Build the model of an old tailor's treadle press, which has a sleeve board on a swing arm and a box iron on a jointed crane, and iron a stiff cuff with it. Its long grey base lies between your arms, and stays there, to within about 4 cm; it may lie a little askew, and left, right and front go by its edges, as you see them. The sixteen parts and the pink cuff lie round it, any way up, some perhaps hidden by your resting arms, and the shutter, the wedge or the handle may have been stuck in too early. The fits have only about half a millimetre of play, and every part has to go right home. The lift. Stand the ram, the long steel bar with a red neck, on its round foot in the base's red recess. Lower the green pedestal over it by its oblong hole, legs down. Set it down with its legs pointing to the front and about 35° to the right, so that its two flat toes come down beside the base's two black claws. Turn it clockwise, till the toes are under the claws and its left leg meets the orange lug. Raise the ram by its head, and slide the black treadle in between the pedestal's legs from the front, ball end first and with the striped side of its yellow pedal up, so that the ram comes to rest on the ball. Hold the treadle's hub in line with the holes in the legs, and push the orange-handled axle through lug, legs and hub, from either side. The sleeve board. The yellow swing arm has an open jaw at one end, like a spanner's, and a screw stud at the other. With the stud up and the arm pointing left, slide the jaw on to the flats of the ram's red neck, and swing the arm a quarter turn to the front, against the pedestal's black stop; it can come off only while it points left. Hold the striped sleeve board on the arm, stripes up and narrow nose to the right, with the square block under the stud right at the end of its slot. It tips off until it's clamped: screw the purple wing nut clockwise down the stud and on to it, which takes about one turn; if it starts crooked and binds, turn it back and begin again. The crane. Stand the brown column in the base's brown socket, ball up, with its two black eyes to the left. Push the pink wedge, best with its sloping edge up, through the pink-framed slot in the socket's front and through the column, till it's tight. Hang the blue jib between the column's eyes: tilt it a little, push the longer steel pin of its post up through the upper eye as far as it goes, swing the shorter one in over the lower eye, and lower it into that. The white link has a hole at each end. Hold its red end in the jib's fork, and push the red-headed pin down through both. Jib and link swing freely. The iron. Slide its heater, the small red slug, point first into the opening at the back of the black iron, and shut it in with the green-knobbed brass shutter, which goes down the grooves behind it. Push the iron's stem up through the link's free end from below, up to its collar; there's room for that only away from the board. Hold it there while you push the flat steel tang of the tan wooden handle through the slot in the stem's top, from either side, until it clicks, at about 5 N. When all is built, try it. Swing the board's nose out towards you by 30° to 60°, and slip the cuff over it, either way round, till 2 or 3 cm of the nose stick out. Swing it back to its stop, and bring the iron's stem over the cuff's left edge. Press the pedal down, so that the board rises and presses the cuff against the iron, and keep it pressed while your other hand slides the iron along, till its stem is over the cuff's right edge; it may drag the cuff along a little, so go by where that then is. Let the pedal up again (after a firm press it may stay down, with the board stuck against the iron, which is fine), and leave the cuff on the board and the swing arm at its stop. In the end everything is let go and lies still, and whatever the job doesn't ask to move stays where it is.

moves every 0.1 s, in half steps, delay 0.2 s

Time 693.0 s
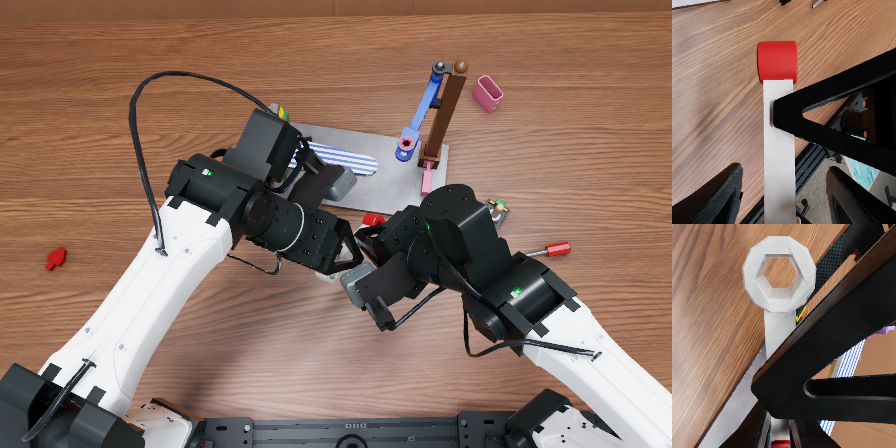C571 R506679309434563540462425554011 L503677302565576490566438458047

R502484499 L493506495
R502484499 L495504497
R502484499 L495504497
R499488498 L495502497
R499494498 L496500498
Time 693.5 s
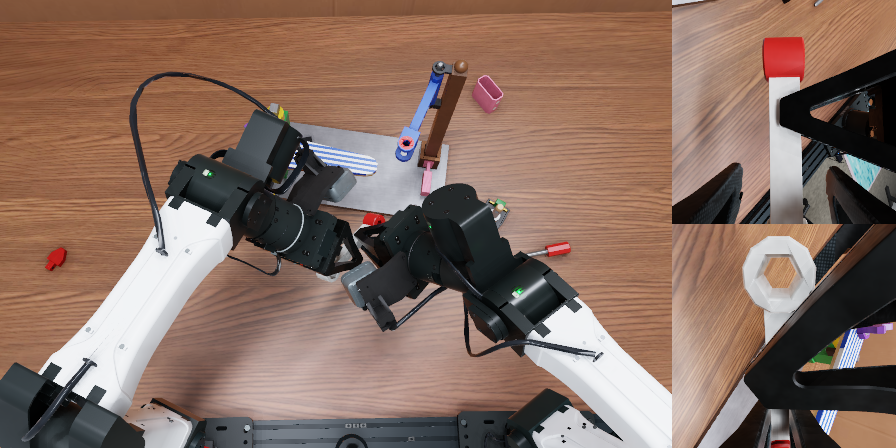C571 R506678309433562540463424554011 L502678302564576489567438459047

hold
hold
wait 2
L499494498501498502500
L500490497503498503500
L502486496501498504500
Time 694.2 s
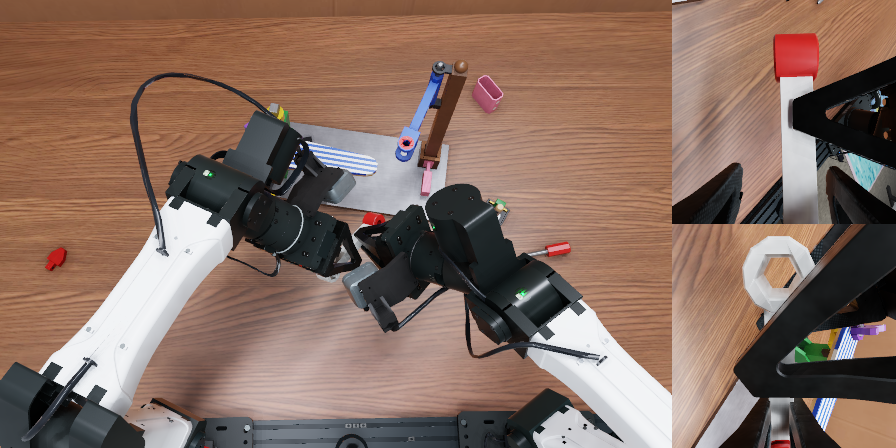C571 R506678308432561540463424553011 L502679302563577489567439458047

L502480496502496506500
L504478502504496502500
L504476507507496499500
L505476509506496498500
L505476509506498498500
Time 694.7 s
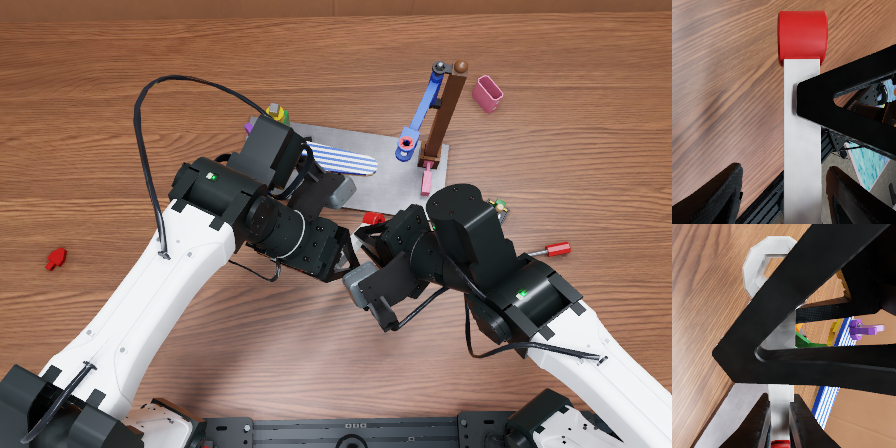C571 R506677309432561540464424553011 L501679300560579489570441459047

L507478508506498498500
L508478509505498496500
L508478509505498496500
L508478509505498496500
L508478509505498496500
L507478508505498496500
L507478508505498496500
L505484506
L504486505
L504486505
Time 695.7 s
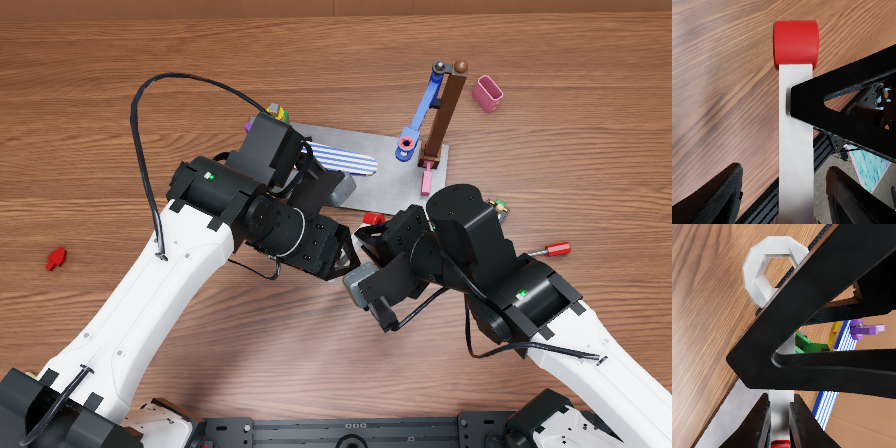C571 R506678308432561540464424553011 L501678301560579490570441459047

L504486505
L504486505
L505488503
L504490502
L503494500
L503496500
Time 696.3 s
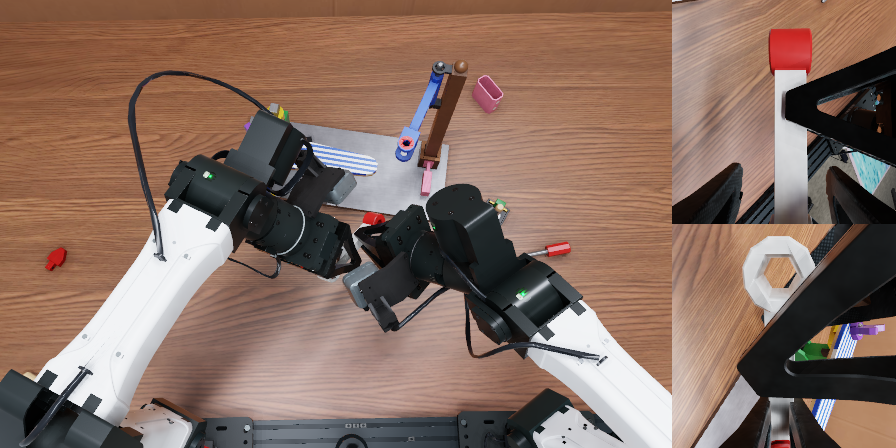C571 R506678308432561540464424553011 L502677301561579491570441459047

L502496499
L502496499
L502496499
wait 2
L503498500500500500460
L503498500500500500460
L502498499500500500476
L498502501500500500481
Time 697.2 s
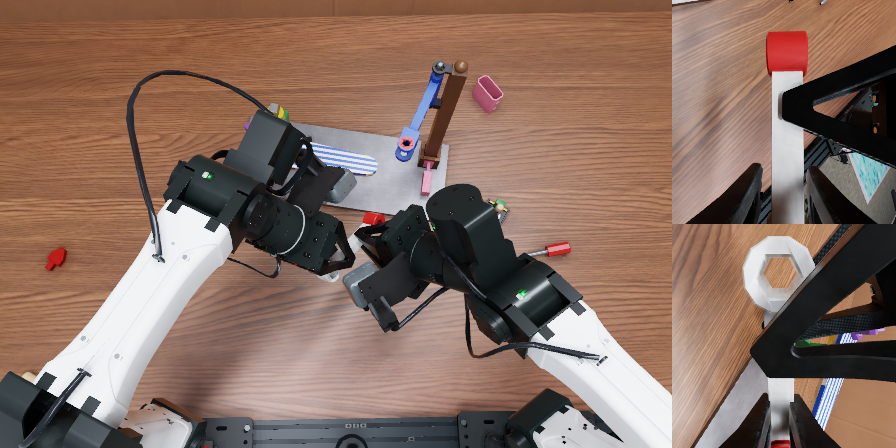C571 R506678308432561540464424553011 L502676301561579491569441459022

L500502500500500500481
L500502500500500500481
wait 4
R500498500500500500536
R500498500501500502536
R500498500501500502523
hold
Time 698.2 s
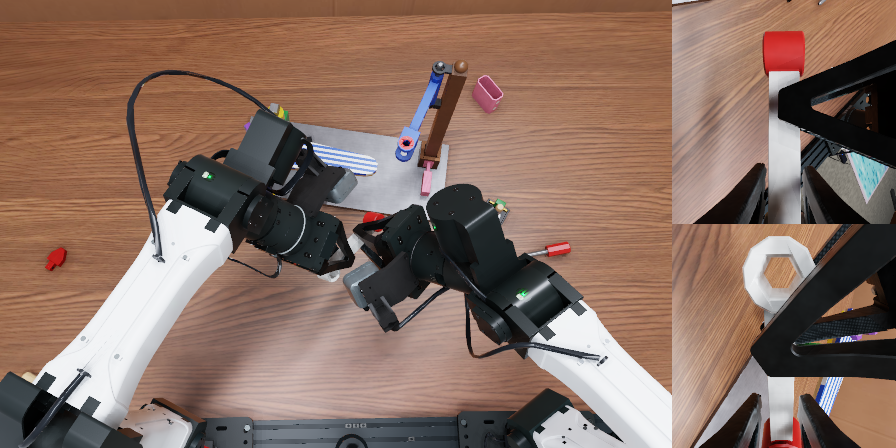C571 R506677309432561541464424553046 L502676301561578491569441459020

R506494495
R512488489
R519482486
R522480483
R524476485
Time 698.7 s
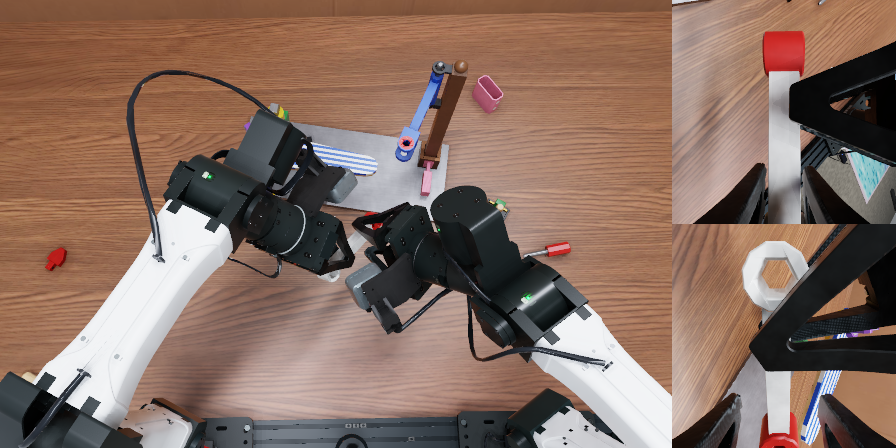C571 R508676307431560541464423553046 L502676301561578491569441459020

R522472486
R521466487
R519462489
R509464495505496503500
R500464503505496503500
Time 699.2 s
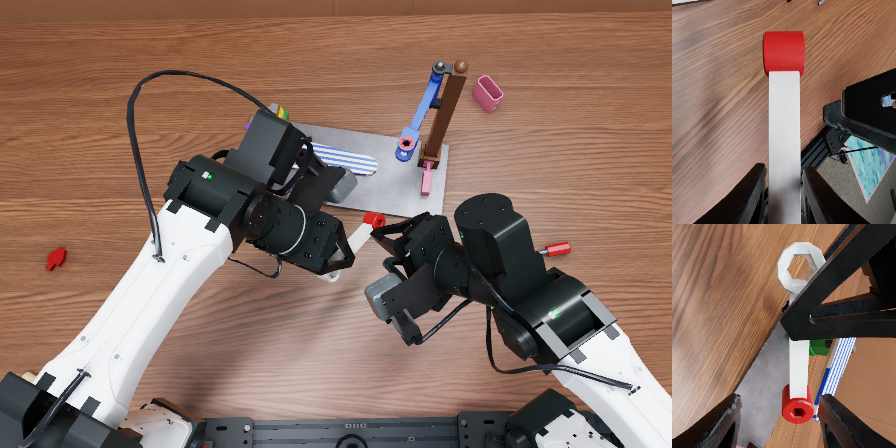C571 R514675303433562540464425556046 L502676301561578491569441459020

R495470504505496503500
R495474504
R497476505
R497476505
R497476505
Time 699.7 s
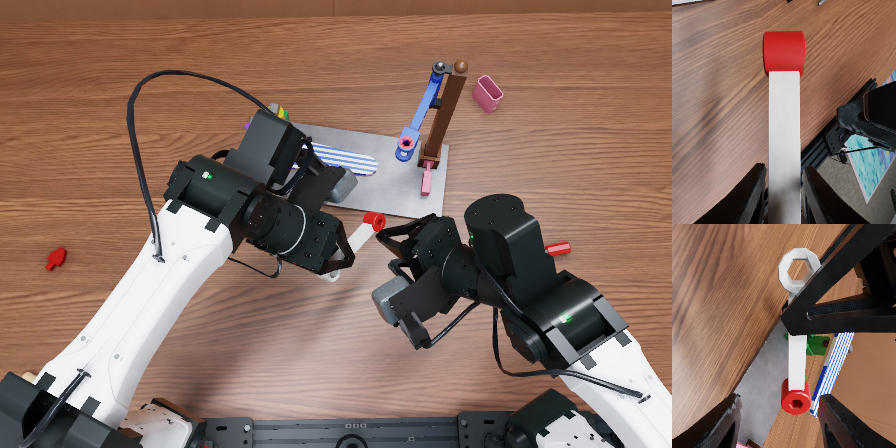C571 R514673303432561540463424554046 L502676301561578491569441459020

R497476505
R497476505
R498482504
R498492501
hold
hold
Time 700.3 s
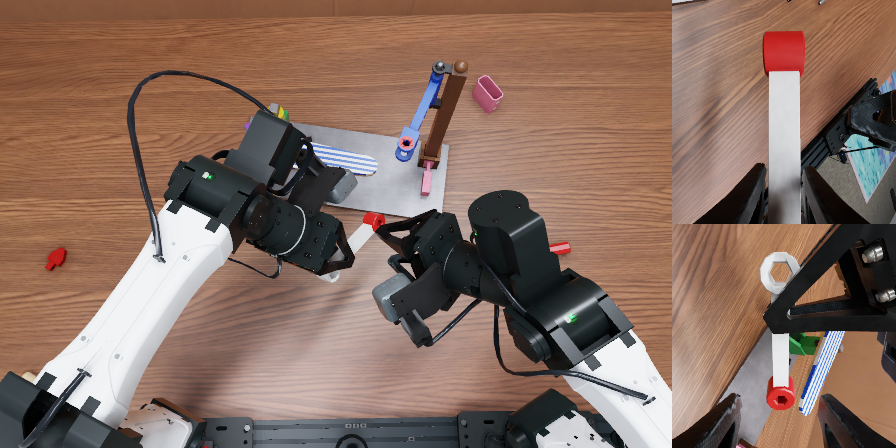C571 R514670304431560541464423552046 L502676301561578491569441459020

hold
R510498502495508504500 L505496503502494493490
R521496503494516508500 L511494504501488486490
R534496505488528511500 L516488500499480477490
R541502504483536514500 L519484497493474471490
R548514506478542514500 L522482494489470467490
R553524509472546514500 L523484496485468465490
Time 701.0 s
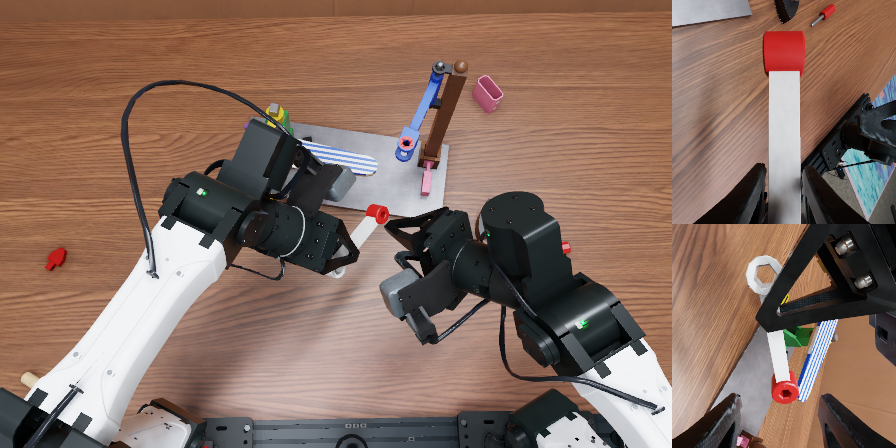C571 R517667304432557546473422557046 L504675303570572501566437460020

R557530511471548512500 L523486493480468465490
R557532511471550512500 L523488490478468466490
R557532511472550514500 L523490490478468466490
R557532511472550514500 L522492492478468466490
R557532511472550514500 L520496496478466466490
